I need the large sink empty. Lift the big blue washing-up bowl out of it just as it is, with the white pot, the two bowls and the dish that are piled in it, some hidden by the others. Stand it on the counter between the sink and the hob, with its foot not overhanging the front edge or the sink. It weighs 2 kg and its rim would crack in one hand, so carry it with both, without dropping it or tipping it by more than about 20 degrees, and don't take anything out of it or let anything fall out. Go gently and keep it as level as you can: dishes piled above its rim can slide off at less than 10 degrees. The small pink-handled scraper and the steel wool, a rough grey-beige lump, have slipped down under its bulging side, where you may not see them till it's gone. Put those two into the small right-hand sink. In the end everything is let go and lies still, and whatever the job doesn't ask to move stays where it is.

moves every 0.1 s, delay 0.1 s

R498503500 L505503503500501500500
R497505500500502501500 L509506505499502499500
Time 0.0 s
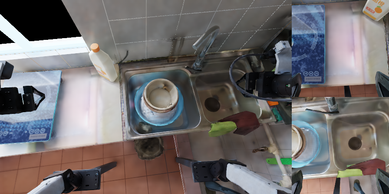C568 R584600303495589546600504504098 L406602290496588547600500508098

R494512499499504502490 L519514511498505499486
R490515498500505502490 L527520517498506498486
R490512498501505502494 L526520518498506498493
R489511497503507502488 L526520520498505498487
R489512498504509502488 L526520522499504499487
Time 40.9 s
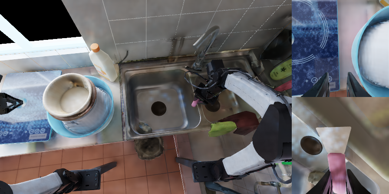C568 R569670314483598497577512437021 L382620291511591540599485507025

R528479503505493502490
R534480505505493502490
R528481507505494502490
R526490507505494502490
R525499507503493502490
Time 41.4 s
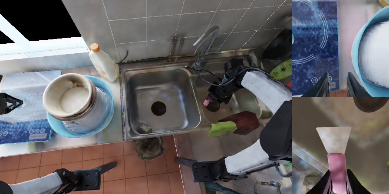C568 R582669315482598499577513438021 L382620291511591540599485507025

R531503509503494502490
R524498510505495502490
R518503513506494501490
R514510517508494501490
R517520520508494501490
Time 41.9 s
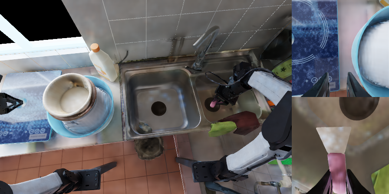C568 R592677315481598494578512439021 L382620291511591540599485507025

R515513519508496500490
R510514520509496500490
R504517522509495500490
R503526521508496500490
R501520517507496500490
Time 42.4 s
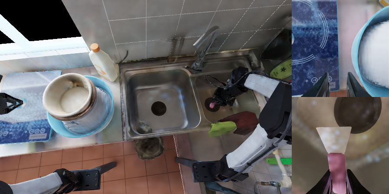C568 R596691317480598495579513439021 L382620291511591540599485507025

R500520517507497500490
R499521518508497500490
R497526516507497500490
R496522514506497500490
R495516514506497500490
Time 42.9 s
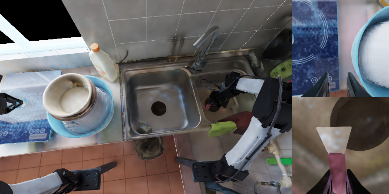C568 R597704320480598496579513440021 L382620291511591540599485507025

R496511514506497500490
R496509513506497500490
R496506513505497501490
R496502513505497501490
R496499514505498501490
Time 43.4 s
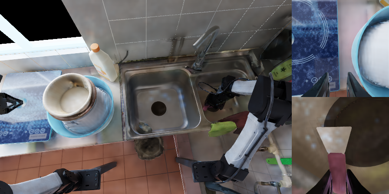C568 R597712320480598496579513440021 L382620291511591540599485507025

R496495515506498500490
R496494516507498500490
R496495516506497500490
R496497514505497501490
R495497512504497501490
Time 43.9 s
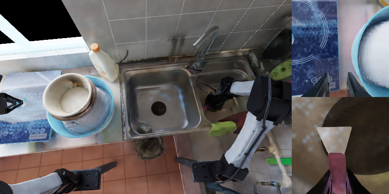C568 R597715320481598497579514440021 L382620291511591540599485507025

R495495512504497501490
R495495512504497501490
R495495512504498501526
R495495511504498501526
R495495511504497501522
R499497506502498499500
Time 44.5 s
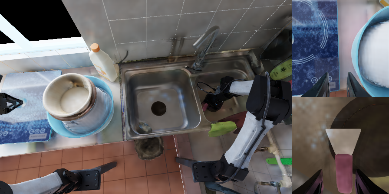C568 R596714322479598499579516440045 L382620291511591540599485507025

R500497506502498499500
R500497505502498499500
R500497505502498499500
R500497505502498498500
R500497505502498498500
R500497505502498498500
R500497505502498499500
R500497505502498499500
R500497506502498499500
R500497505502498499500
R500497505502498499500
R500497505502498498500
R500497505502498498500
R500497505502498498500
R500497505502498499500
R500497505502498499500
R500490505503497499500
R500484505503496499500
R500465505503493500500
R500446505504490500500
R499424505505487501500
R500429509506489501500
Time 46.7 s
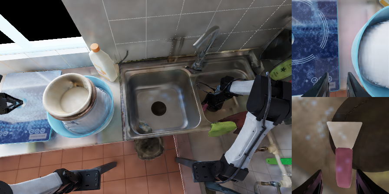C568 R595709321478597497582516445046 L382620291511591540599485507025

R499422510507487502500
R492420504505485503500
R486411498505482505500
R487425498505486504500
R478426495506483505500
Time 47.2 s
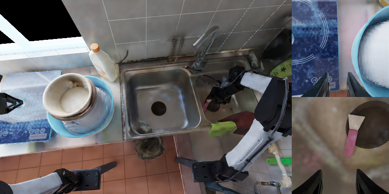C568 R595686324477597499588521457046 L382620291511591540599485507025

R466429488505480506500
R456434485505478506505
R452437487507478506505
R453444487508480506500
R466458487506486505500
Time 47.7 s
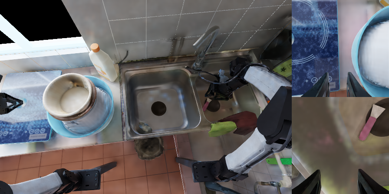C568 R582671320473596496594526478050 L382620291511591540599485507025

R465467484505487505500
R460473480504486505500
R452474477504484506500
R461473482505487505500
R462474483505488506507
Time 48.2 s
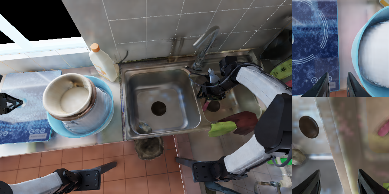C568 R568667316470595493595530494050 L382620291511591540599485507025

R461477482506488506507
R455480479506487506500
R462480484506489505500
R462479489508489506500
R461479491509490506500
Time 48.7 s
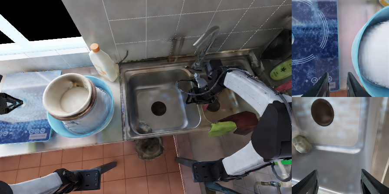C568 R555666309468594488594533507056 L382620291511591540599485507025

R455480487509488506500
R462479489508491506500
R463479490508492507507
R462480490508492507507
R456480487508490507500
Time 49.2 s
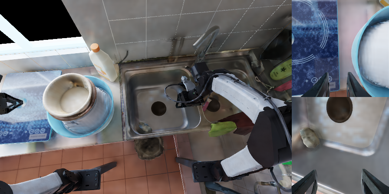C568 R542666305467594486591535521063 L382620291511591540599485507025

R462480489507491507500
R462480489507491508500
R461481489507491508500
R455483487508489508500
R462483489507491508500
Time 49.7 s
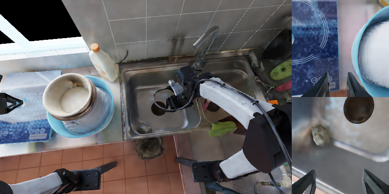C568 R528666299467593484586537536063 L382620291511591540599485507025

R464488490506491509506
R463493490506489509506
R460497489506488509500
R456507485505484509500
R459514486505483509500
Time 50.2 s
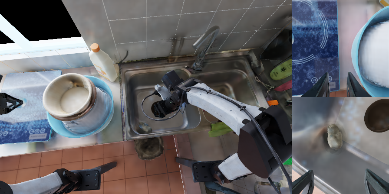C568 R514668295464592483578539549068 L382620291511591540599485507025

R466513490505484508500
R470518492506482509500
R473521493506481510500
R476521494506482510500
R480520494505483510500
